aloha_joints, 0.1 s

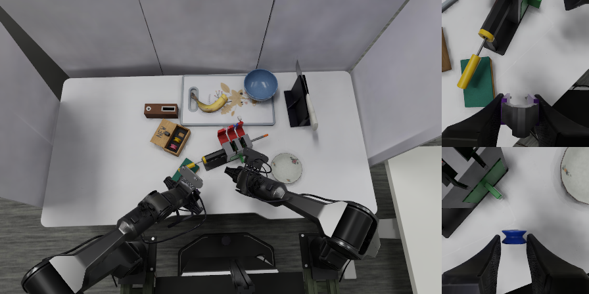R joints 56 102 -62 -20 51 92, 237 -63 96, 28 -6 -96, -40 -91 -6, 27. L joints -43 73 -33 -2 29 1, 188 113 124, 31 -31 -90, -70 -71 1, 32. Camera 59 30 998, 30 -1 -95, -2 -100 0
[-0.755, 1.272, -0.578, -0.030, 0.508, 0.010, 0.32, 0.986, 1.788, -1.085, -0.357, 0.896, 1.609, 0.27]

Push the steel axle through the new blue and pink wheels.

[-0.756, 1.268, -0.580, -0.024, 0.511, 0.000, 0.31, 1.072, 1.809, -1.013, -0.561, 0.830, 1.679, 0.23]
